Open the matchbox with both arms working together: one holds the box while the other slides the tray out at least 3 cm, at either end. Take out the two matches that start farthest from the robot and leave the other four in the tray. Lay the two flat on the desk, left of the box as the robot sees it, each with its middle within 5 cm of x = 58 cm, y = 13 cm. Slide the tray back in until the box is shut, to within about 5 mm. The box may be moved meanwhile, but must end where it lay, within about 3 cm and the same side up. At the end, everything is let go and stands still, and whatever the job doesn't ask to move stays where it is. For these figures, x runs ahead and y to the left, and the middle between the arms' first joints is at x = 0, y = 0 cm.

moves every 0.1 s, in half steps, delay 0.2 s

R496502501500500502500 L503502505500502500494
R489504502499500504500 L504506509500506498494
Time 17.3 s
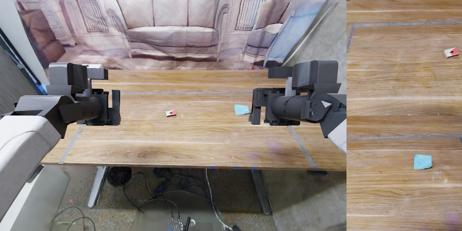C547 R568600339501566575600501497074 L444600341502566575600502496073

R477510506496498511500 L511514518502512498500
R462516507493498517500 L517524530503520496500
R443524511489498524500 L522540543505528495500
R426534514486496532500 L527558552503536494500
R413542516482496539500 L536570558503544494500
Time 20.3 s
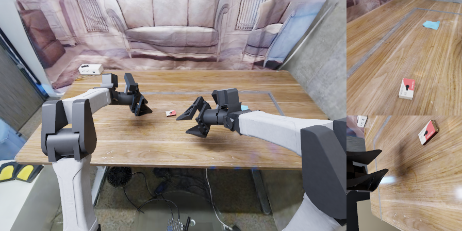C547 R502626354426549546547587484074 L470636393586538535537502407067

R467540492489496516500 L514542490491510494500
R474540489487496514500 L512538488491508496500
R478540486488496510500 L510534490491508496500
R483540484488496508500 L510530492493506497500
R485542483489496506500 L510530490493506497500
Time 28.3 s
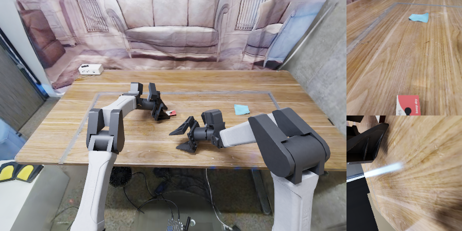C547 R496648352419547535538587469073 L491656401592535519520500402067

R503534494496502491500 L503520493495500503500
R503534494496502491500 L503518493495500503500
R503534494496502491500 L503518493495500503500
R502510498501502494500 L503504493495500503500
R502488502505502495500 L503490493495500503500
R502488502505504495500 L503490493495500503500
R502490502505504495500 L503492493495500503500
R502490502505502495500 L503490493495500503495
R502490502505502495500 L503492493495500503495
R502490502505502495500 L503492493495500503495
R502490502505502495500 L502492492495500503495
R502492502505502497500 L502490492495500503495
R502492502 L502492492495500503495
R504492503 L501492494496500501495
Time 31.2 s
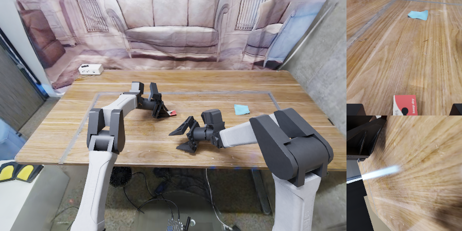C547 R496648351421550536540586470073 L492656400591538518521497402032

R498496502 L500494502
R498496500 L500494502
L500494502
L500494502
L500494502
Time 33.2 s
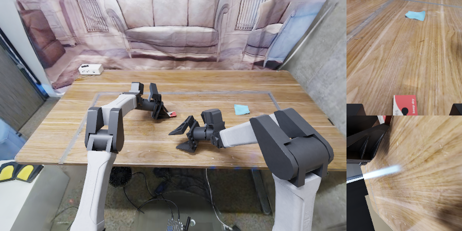C547 R495647351421549536540587471074 L492654396591539516521492402032

L492456448511522508500
L487472428510528510500
L486484414510534512500
L487490430508528510500
L487494428508530510500
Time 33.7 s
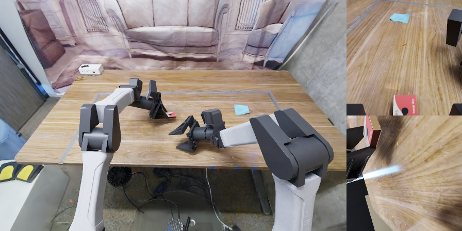C547 R495647352421549536540587471074 L490647386590543506510494401032

L486494424510532510500
L487492432512530510500
L485492428514532513500
L484494426516536513500
L485496442516530513500
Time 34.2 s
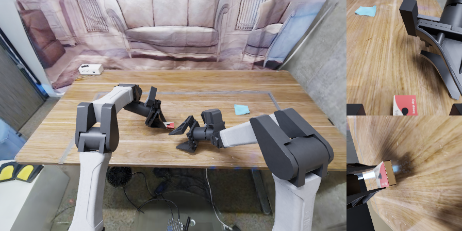C547 R495647352421549536540587471074 L488647371588546491493493401032

L484502446514528513500
L482508454516526511500
L484508466516522511500
L486512477517518509500
L489514486517516507500
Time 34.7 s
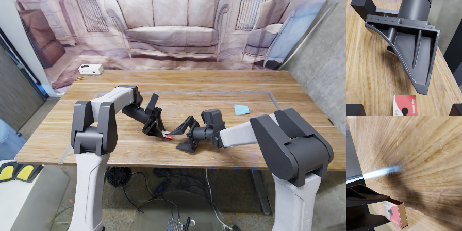C547 R495647352421549536540587471074 L487648358584550478479492403032

L489514492515514507500
L491516502517512505500
L493516507515510505500
L494518509516508503500
L495514513516506503500
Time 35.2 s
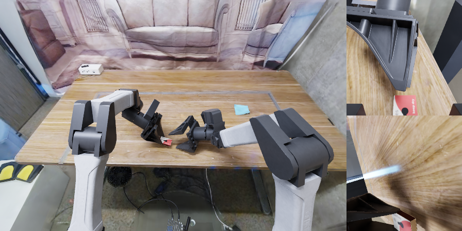C547 R495647352421549536540587471074 L486651353581552473474492404032

L497516518518506503500
L496516520518506503500
L496514522518506503500
L496512520518506503500
L496512520516504503500
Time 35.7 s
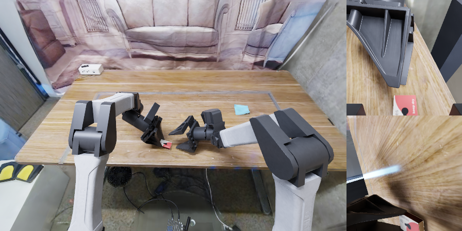C547 R495647352421549536540587471074 L486654352581552473473492404032

L496512520516504503500
L496508520516504503500
L496506522516504503500
L496504520516504503500
L496504520516504503500
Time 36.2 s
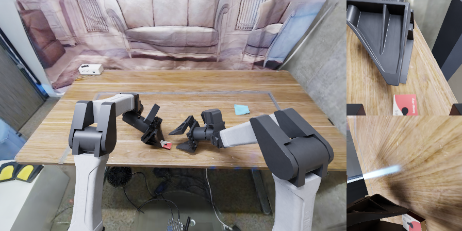C547 R495647352421549536540587471074 L486655352581552473473492404032

L496504520516504503500
L496502520514504503500
L497500514510504502500
L498498510506502501500
L498498508
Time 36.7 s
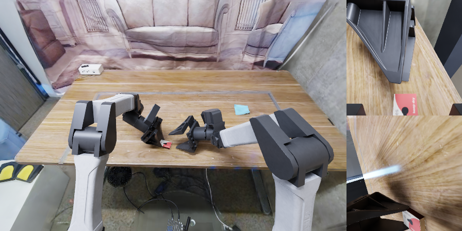C547 R495647352421549536540587471074 L485656353580554474472496404032

L500496508
L501496506
L501496504
hold
hold
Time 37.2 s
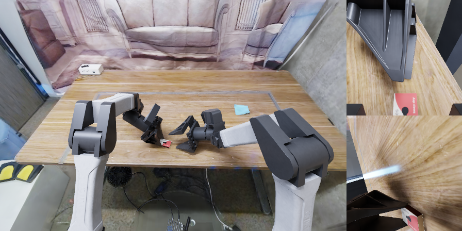C547 R495647352421549536540587471074 L485655355579556475471499404032

L501500496
L501502496
L501502496
L501502496
L501500496
L501502496
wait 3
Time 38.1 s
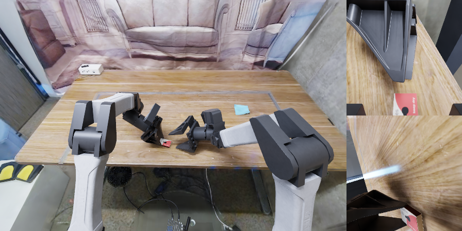C547 R495647352421549536540587471074 L485655355579555475471499404032

L502500498500500500500
L504500499
L511500496502504500500
L519500496502506498500
L528500493504508499500
L532500492504508499500
L523500496504506499500
L521502498504506499500
L518502499506504499500
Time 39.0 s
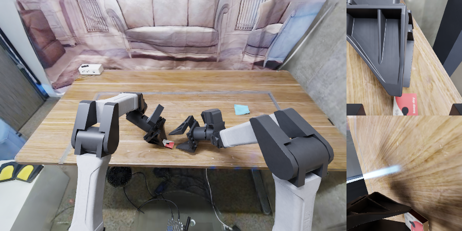C547 R495647352421549536540587471074 L489655353578555472467499406032

L520502500506506499500
L516502501506504499500
L516500499504504499500
L516500499504504499500
L518500499504506499500
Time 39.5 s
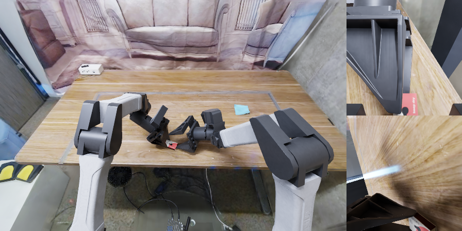C547 R496647352421549536540587471074 L492655352578556470465500406032

L521500498504506499500
L521500496504506499500
L519502496504506499500
L517502495
L517502497
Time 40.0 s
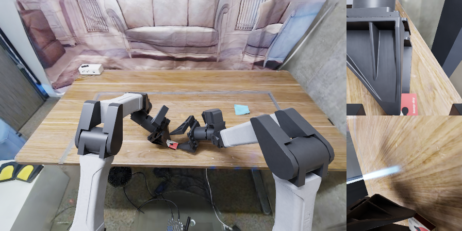C547 R496647352421549537540587470074 L492655352577556470464501407032

L517502497
L517502497
L515500497
R498496502 L515500497
R496496501 L511498496
R496496501 L511498496
R496496501 L511498496
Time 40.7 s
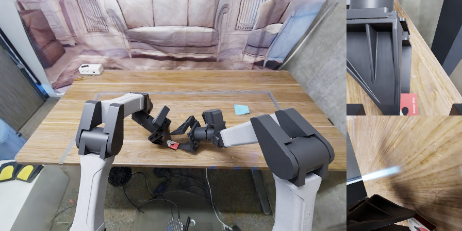C547 R497648352421550537540586469074 L493656352576557470462502408032

R496496501 L511498496
R496496501 L509498496
R496496501 L509498496
R496496501 L509498496
R496496499 L509498496
R496496501 L509498496
R496496501 L509498496
R496496501 L511498496
R496496501 L513498496
R498496502 L515498495
R498496502 L517498495
R496496499 L520498494501504496500
R496496501 L522498492
R496496501 L524496492
R498496502 L524496492501504496500
R496496499 L524494492499504494500
R496496499 L524494492499502494500
R496496501 L524494492499502494500
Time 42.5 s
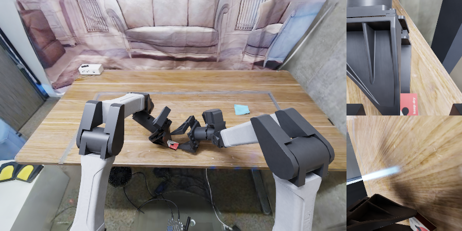C547 R497648352421550537540586469074 L493656353575559470461503408032

R496496501 L524494492499502494500
R496496501 L522494490497502493500
R496496501 L522494490497502493500
R496496501 L522494490497502493500
R496496501 L524494492499502494500
R496496501 L524494492499502494500
R496496501 L524494490499502494500
R496496501 L522494490497502493500
R496496501 L522494490497502493500
R496496499 L522494490497502493500
R496496501 L524494492499502494500
R496496501 L515494495499502494500
R496496501 L509496496499502494500
R496496501 L504496499499502494500
R496496499 L498498500499502494500
R496496501 L493498503497502493500
R496496499 L493498503495500495500
R498498500 L494500501495498495500
L494504499493496495500
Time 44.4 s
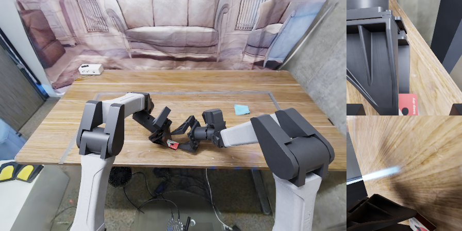C547 R497647352421549537540587470074 L493655353575559469459505409032

L494504497493496497514
L494504497493496497511
L492506498493496497506
R513514498493504497500 L477510502493496503500
R520520500489508494500 L475512503495496505500
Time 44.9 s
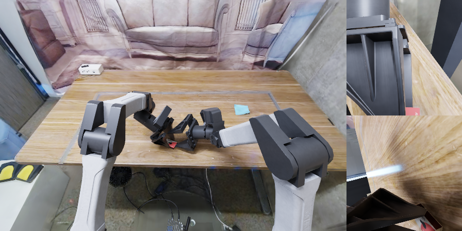C547 R493645352419545537538589475074 L497654352577555468458506410041

R519520498491506494500 L476506508499496506500
R515520497491506494500 L480502508501496504500
R513518496493506495500 L489496506
R513516498493504495500 L493492503
R509512498494504497500 L498492502
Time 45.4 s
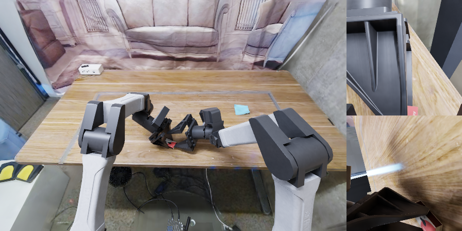C547 R494646352419547536539588473074 L494656352578554468460503408041

R506506499 L498492502
L498492502501502504495
L498494502501502504495
L498494500501502504495
L498500498502500502495
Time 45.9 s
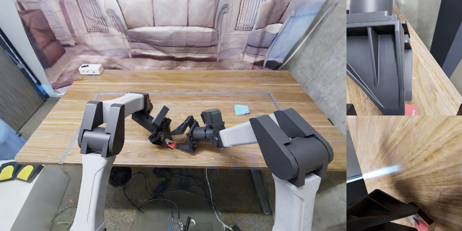C547 R495647351421549536540587470074 L494654353577555468460504408033

L499502496500500502495
L501500496500500502495
L501500496500500500495
L499500496500500500495
L498500498500500500495
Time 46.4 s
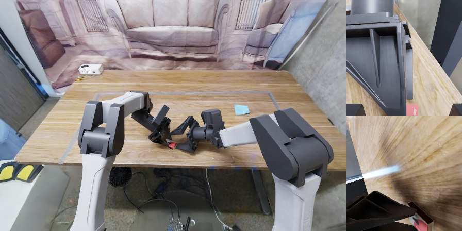C547 R495647351421549536540587470074 L493655353577555468460504409032

L500500498500500500508
hold
hold
hold
hold
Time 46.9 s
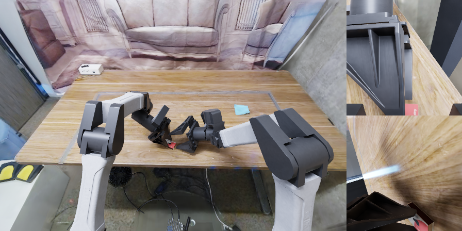C547 R495647351421549536540587470074 L493655353577555468460504409032

R498496500
R498496502
R498494502502500500500
R498494500
R498494500
R498496502
hold
L502500498
hold
L507500497500502500500
L511500496
L516500493500504500500
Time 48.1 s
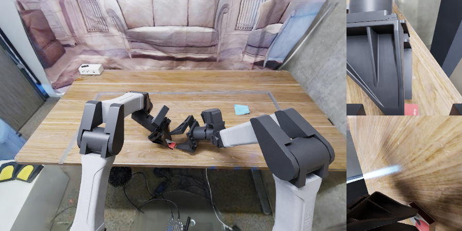C547 R495647351421549536540587470074 L493655353577555469460504409032

L522500492500506500500
L522500492502506500500
L524498490502508498500
L524498492502506498500
L519498496502506498500
L522496494502506498500
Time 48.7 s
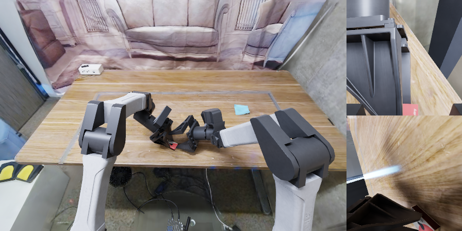C547 R495647352421549537540587470074 L495655352576556467458504409032

L526496491502508498500
L528496491502508498500
L528494491502508498500
L528496491502508498500
L528494491502508498500
L528496491502508498500
L528496491502508498500
L528496491503508496500
L524496490501506496500
L522496490501506496500
L522496490501506496500
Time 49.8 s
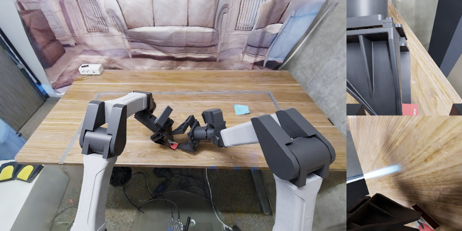C547 R496647351420548536539587470074 L496655352575557467457504410032

L522496490501506496500
L522496490501506496500
L522496490501506496500
L522496490501506496500
L522496490501506496500
L522496490501506496500
L522496490501506496500
L516496493501504496500
L511498496500502498500
L505498497
L500500500500500498500
L496500501500498500500
L496500501
R498502502 L496500501
R498504502 L496500501
R498504500 L496500501
R498504500 L496500501
R500504500
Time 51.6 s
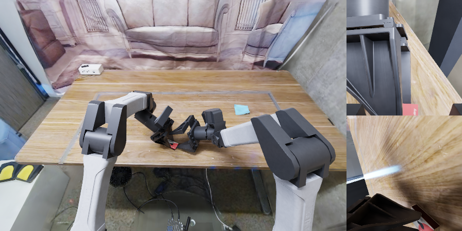C547 R496647352421549537539587470074 L496655352575557467458504409032

R500504498
R500504498
R500504498
R500504498
R500504498
R500504498
R500504498
R500504498
R501504496
R502504498
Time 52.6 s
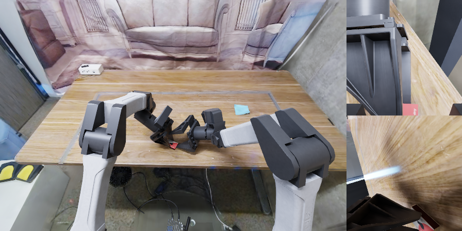C547 R496647352421548537539587471074 L495655352575557468458505409032

R502504498
R502504498
R502504498 L494500499
R502504498 L489500502498498500500
R502504498 L487500502
R502504498 L487500502
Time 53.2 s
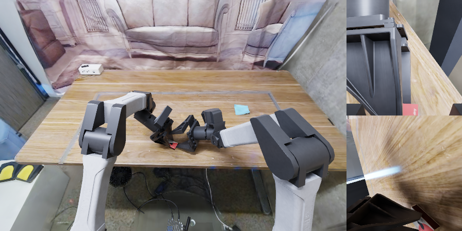C547 R496647352421548537539587471074 L495655352575557468457505410032

R502504498 L489500502
R504504499 L492502500
R504504499 L492502500496496501500
R504504499 L492502500496496501500
R503504496 L492502500
R503504496 L492502498
R503504496 L494500501
R501504496 L496502501
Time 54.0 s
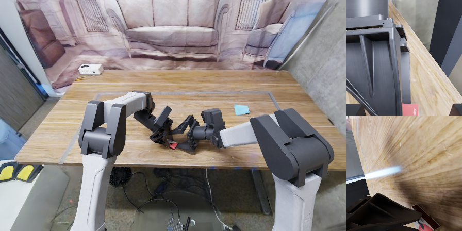C547 R495647352420548537539588472074 L495654352575557467457505410032

R501504496 L499502504
R501504496 L499502504
R503504496 L499502504
R501504496 L499502504
R501504496 L499502504
R501504496 L499502504
R500504498 L499502504
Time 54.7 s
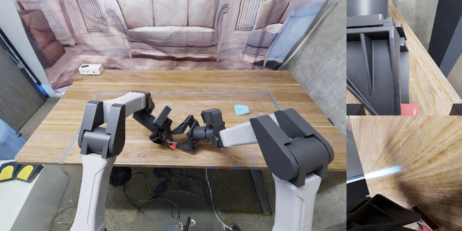C547 R495647352420548537539588472074 L494654352575557467458504409032

R500504498 L499502504
L501502504
L501502504
L502502502
L504502503
L508502500502502498500
L515502499
L519502496502506498500
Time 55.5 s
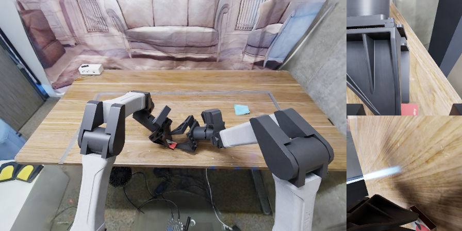C547 R495647352421549537540587471074 L494654352576557467458503409032

L524500492502506498500
L522500494502506498500
L526500493502508498500
L528498491504508499500
L531498490504508499500
L533496488504510499500
L535496488504510499500
L535496488504510499500
L533496488504510499500
L533496488504510499500
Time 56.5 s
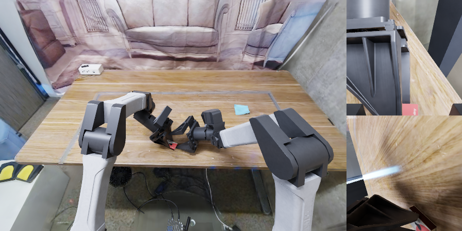C547 R496648352421549537540587470074 L495655352575557467458503409032

R500496502 L533496488504510499500
R500496502 L531496490504510499500
R497496504 L527496489503508496500
R495496503 L527496489503508496500
R495496503 L525496488503506496500
